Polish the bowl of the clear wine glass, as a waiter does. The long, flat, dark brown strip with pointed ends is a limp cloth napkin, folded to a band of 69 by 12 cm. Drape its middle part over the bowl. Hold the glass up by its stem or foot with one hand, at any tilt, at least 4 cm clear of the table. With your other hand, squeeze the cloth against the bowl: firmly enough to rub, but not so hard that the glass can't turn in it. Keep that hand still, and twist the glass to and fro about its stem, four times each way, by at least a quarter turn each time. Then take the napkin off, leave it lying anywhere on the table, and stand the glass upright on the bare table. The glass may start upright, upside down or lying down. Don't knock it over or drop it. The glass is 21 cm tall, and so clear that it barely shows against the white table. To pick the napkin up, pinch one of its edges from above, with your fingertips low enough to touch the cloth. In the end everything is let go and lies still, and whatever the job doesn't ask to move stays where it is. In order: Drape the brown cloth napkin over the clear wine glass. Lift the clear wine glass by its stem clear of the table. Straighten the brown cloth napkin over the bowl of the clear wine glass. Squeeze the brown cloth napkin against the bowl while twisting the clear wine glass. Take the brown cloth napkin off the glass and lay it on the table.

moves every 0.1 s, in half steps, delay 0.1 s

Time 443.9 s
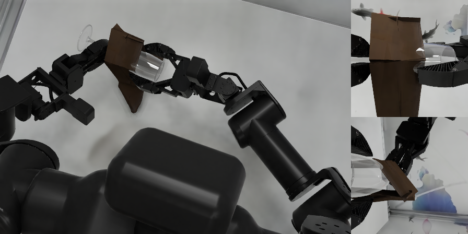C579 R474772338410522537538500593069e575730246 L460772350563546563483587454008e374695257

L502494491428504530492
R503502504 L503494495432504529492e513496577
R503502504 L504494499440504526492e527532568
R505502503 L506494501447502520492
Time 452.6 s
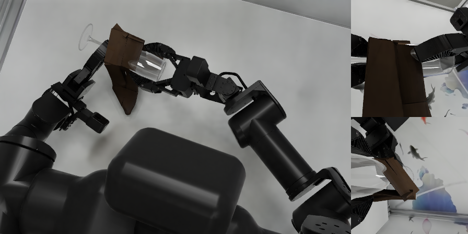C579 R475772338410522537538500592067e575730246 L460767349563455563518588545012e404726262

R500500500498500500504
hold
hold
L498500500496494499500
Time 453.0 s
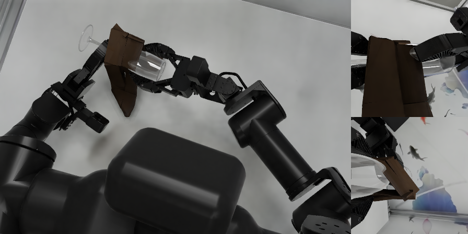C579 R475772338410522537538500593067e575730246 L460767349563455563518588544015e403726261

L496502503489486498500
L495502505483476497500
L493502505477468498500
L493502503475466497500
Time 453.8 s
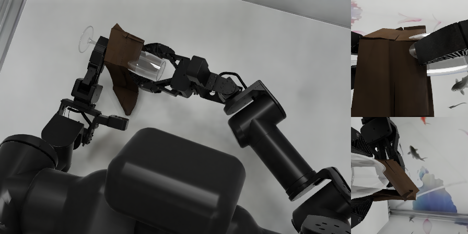C579 R475772338410522537538500593066e575730246 L457768353532476591506597524015e404726242

L491498506475466499500
Re508494509 L494498503481474498500
Re508494509 L496496503487482496500
R500504498 L500500500494490499494
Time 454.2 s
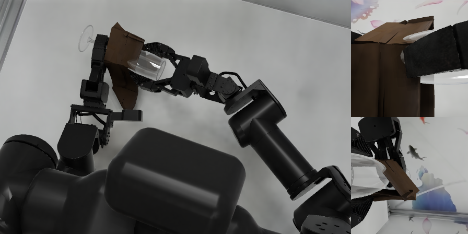C579 R475771339410522537538501592066e576729247 L455768354512490599504599509015e410727234

R499504496 L504498499500498498494
R500502498 L504502499500500500492
L502502500500500500493
L502500500500500500495
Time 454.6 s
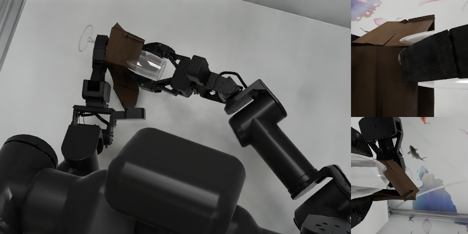C579 R475772339410522537538500593066e576729247 L455768354509492599504600508008e412727233

L502500500500500500495
L502500500500500500495
L502500500500500500504
hold
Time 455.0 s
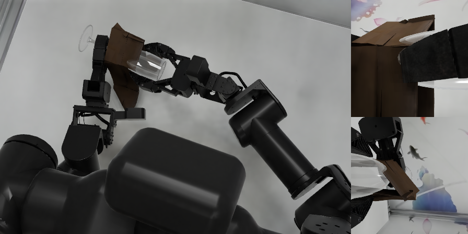C579 R475772339410522537538500592066e576729247 L455768354509492599504600508008e412727233

hold
hold
R498502498 L500500500500500500490
hold
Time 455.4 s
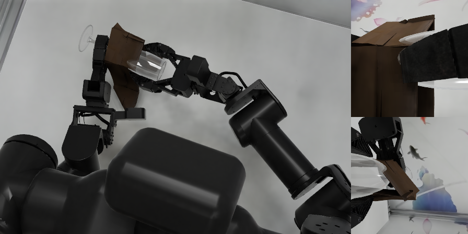C579 R475772339410522537538500592066e576729247 L455768354509492599504600508008e412727233

R496504499500500500514 L500498500
R496504499500500500513
R496512499500500500520 L500492500
R496520501500500500514 L498490500
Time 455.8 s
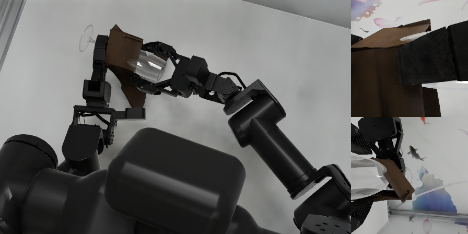C579 R474772339410521537538500592078e576729247 L456768354509492599504600508008e412727233

R496532499500500500512 L498484500
R497538496500500500507 L496482501
R495542497 L496480501
R493542497 L496480499
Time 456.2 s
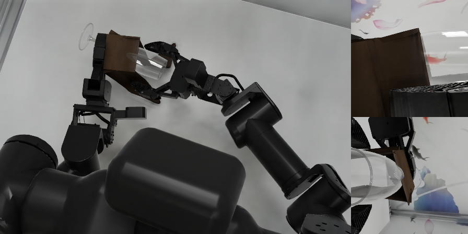C579 R473777339410521537538500592092e572730249 L456765354509492599504600508008e411727232

R492540500 L496480499
R492540502e476498523 L496482501
R493532503500500498485e480496524 L494486501
R494524503500500498485 L494490501
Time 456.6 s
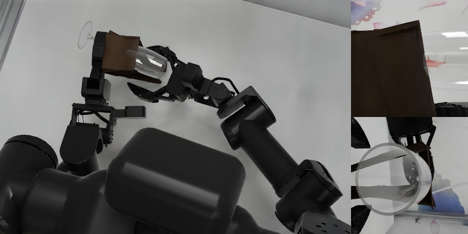C579 R471785339410521537538500592091e567730251 L456762354509492599504600508008e410726231

R496514503500500498482 L496494501
R498508500500500498489 L496496501
R500504502500500500460 L496498501
R500504500500500500460
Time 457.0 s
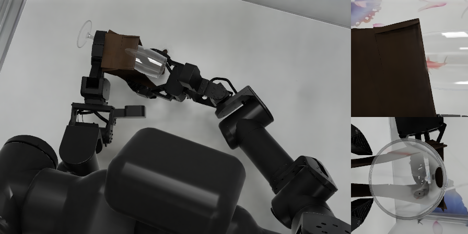C579 R471787339410521537538500592069e564730253 L456761354509492599504600508008e410725231

R500502502500500500460
R500500502500500500460
R502500502500500500465
R502500500500500500477
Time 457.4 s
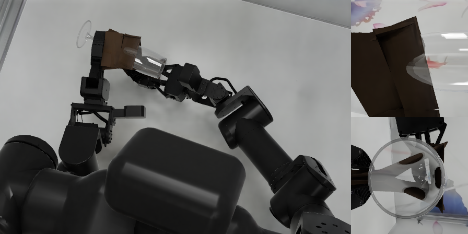C579 R471787339410521537538500592019e564730253 L456761354509492599504600508008e409725231

R500502498500500500486
R500502498500500500486
R500502498500500500486
hold
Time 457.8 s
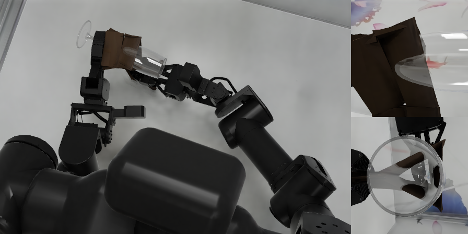C579 R471787340410521537538500592014e564730253 L456761354509492599504600508008e409725231

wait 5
R506502497500500500507
R511502494
R520502490501500504500
R528502488501500506500
R535504489501500506507
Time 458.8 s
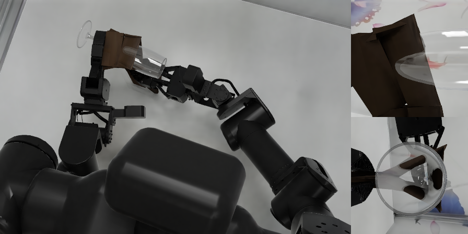C579 R472786338409518537538500593016e564730253 L456761354509492599504600508008e409725231

R539506488501500506500
R541510490501502506500 L496502501
R541512490501502506507 L494500501
R533514494 L490500502
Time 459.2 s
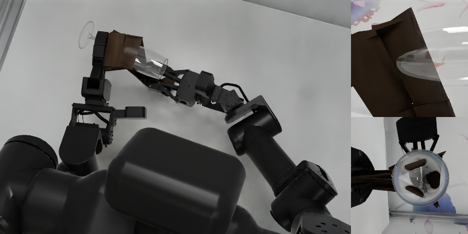C579 R478785335408512537537499593019e565731251 L457761354510492599505600508008e409725231

R528514497e511496504 L489500504
R520512498498502498507e511496504 L489498504
R516510499 L488498502
R511508502 L488498502
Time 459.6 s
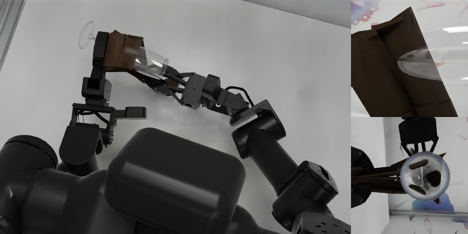C579 R480786334408511537537500593020e565731252 L457761354510492599505600507008e409725231

R511506502 L490498502
R509504504 L492500502
R509504504
R505502503
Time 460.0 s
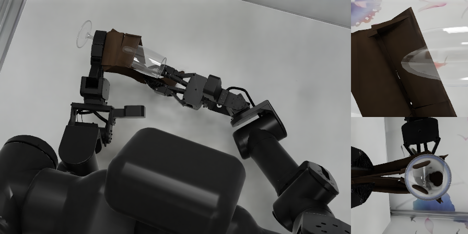C579 R481787334408511537537500593020e565731252 L456761354509492599504600508008e409725231

R503500504
R501498504 L502502500
R499496504 L504502499
R498496502 L504502499
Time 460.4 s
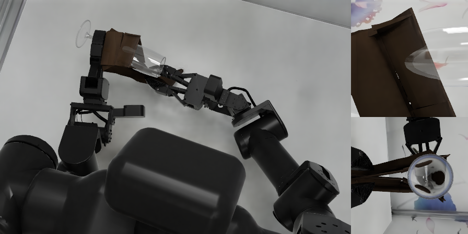C579 R482787334408512537537500593019e566730252 L455760354509491599504600508008e409725231

L502502498
L504502497
L504502497
L502502498
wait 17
R500500500500500502490
hold
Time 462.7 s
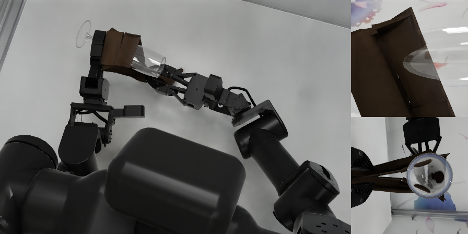C579 R482787335408512537538500593019e566730252 L455761354509492599504600508008e409725231

R500500502500500500491
R502500502500500500493
R502500500500500500494
R502500500500500500494
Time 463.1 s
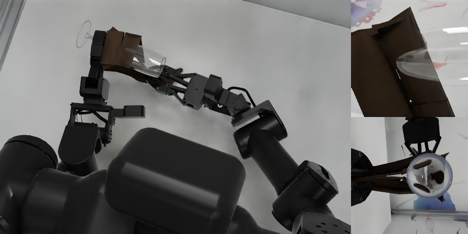C579 R482787335408511537538500593015e565730252 L455761354509492599504600508008e409725231

R500500500500500500519
R500500500500500500520
R500500500500500500540 L500490502
R500502500500500500531 L500480502
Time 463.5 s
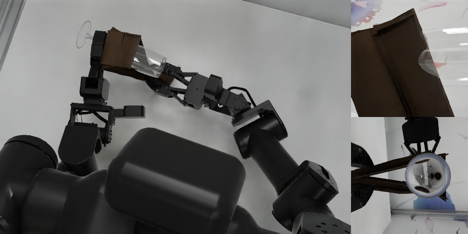C579 R482787335408511537538500593034e565730252 L455761354509492599504600507008e409725231

R498502500500500500524 L502462502
R498502500500500498511 L502454500
R500500500500500498508 L500450500
R498500498500500500505 L500450502
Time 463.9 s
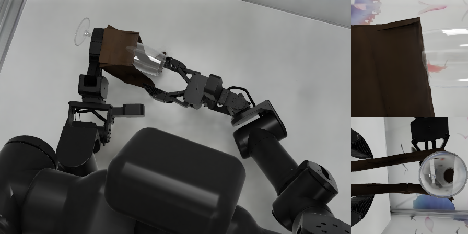C579 R482786335408511538538500592063e565730252 L455755354509493599504600507008e407724230

R498500498500500500507 L500450502
R496500499500500500505e506496509 L500452502
Re508496509 L498464502
R497504494 L500472502
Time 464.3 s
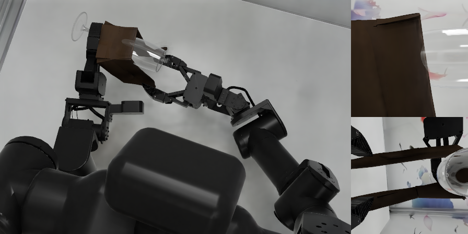C579 R481786335408510538539500592070e566730252 L455747354509493599504600507008e405722229

R502504498 L500482500
L500488500
L500494500
L500494502
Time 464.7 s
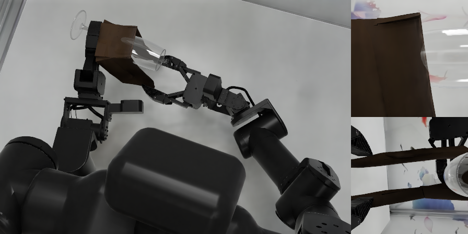C579 R481786335408511538538500592070e566730253 L455745354509492599504600507008e404721228

L500494502
L500494502
L500494502
L500496502
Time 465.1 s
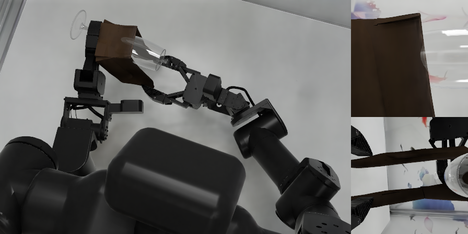C579 R481786335408511538538500593070e566730253 L455745354509492599504600508008e404721229

hold
hold
hold
hold
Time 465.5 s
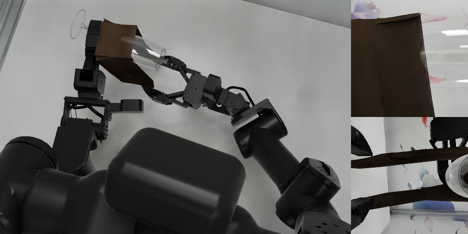C579 R481786335408511538538500593070e566730253 L455744354509492599504600508008e404722229

hold
R500502502500500500505
R501502504500500500505
R500500508500500500515
R500500512500500500513
R501500514500500500521
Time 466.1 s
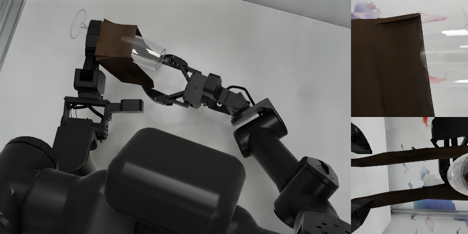C579 R481787336408512538538500593080e565730254 L456744354509492599504600508008e404722229

R501500514500500500516
R494502513500500500514
R487502515502500500507
R478502514
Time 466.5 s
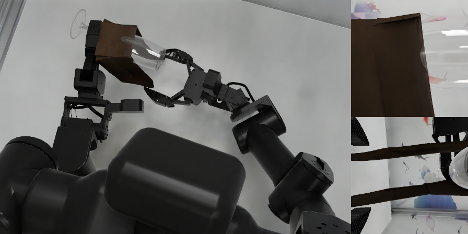C579 R481787338408512537538500593100e562729256 L456744354509492599504600508008e404722229

R476504513
R480502510
R491500506
hold
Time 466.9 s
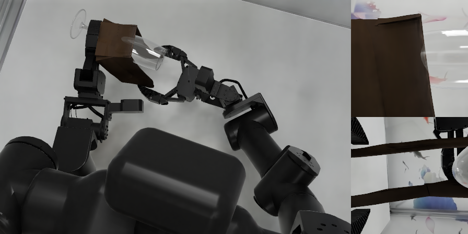C579 R477788340408512538538500593102e555728260 L455744354509492599504600508008e404722229

hold
hold
hold
hold
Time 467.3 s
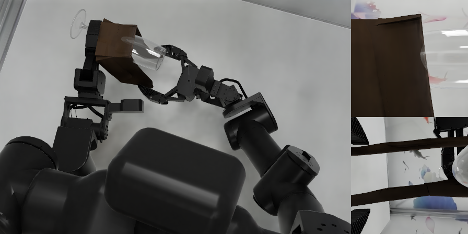C579 R477788340408512538538500593102e555728260 L455744354509492599504600508008e404722229

hold
hold
R500500500500500500460
R500500500500500500460
R500500498500500500460
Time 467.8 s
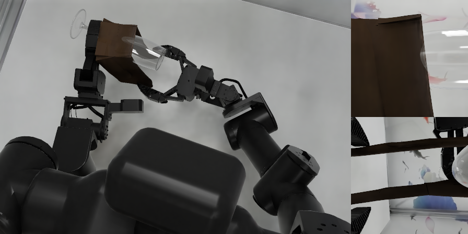C579 R477788340408512538538500593089e555728260 L455744354509492599504600508008e404722229

R500500498500500500460
R500502500498500500460
R500504498498500500460
R500502500500500500460
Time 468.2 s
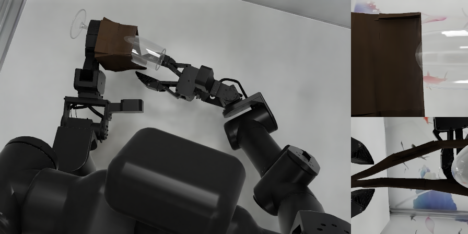C579 R477788340408512537538500593035e555728260 L455744354509492599504600508008e404722229

R500500500500500502472
R500500500500500500487
R501500504500502500491e507502497
R500500498500500500491
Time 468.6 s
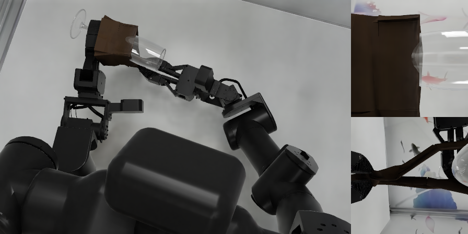C579 R477788341408511538538500592009e554728260 L455744354509492599504600508008e404722229

R498500498500500500491
R503500495 L496502501
R505500495 L494502501
R511498494 L491506504
